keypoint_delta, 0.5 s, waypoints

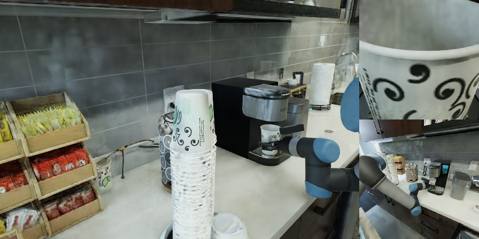R 371 442 935, -30 31 90, 95 -1 32, 77. Camera 525, -1 32 95, 100 4 0

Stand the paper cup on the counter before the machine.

R510449460500502500500502500
